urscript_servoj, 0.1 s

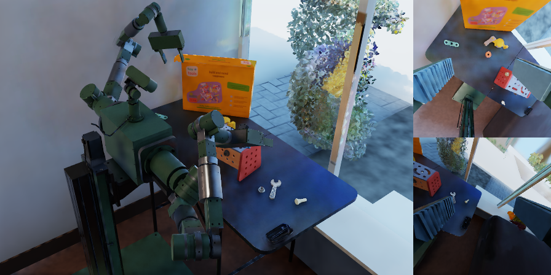R joints 129 36 -52 -123 125 83 18, 225 -440 478, 86 -1 -51, 26 -85 45, 86. L joints -32 52 -28 -99 -109 124 -108, 416 388 425, 30 1 -95, 61 -77 18, 86. Camera -584 -1270 1287, 48 67 -56, 81 -59 0
servoj([2.2578, 0.6335, -0.9024, -2.1467, 2.1885, 1.4422, 0.3058]) # right
rq_move(0) # right
servoj([-0.5502, 0.9064, -0.4824, -1.7210, -1.8999, 2.1597, -1.8855]) # left
rq_move(0) # left

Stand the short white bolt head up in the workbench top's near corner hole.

servoj([2.0603, 0.7366, -0.8921, -2.1254, 2.2059, 1.3343, 0.1867]) # right
